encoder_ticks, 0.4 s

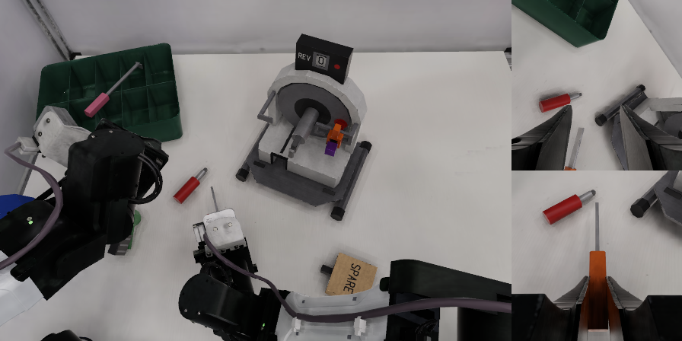R joints 77 118 57 30 56 26, 231 108 64, 92 29 -27, 30 -95 0, 16. L joints -32 59 43 -20 -43 -66, 309 222 211, 87 25 -43, 48 -65 59, 44. Camera -3 6 703, 50 7 -86, 4 -100 -5
2928,3388,2692,2394,2688,2346,16,1684,2725,2541,1815,1562,1294,44

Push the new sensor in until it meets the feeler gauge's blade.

2946,3451,2667,2503,2778,2379,0,1684,2724,2541,1815,1562,1294,44
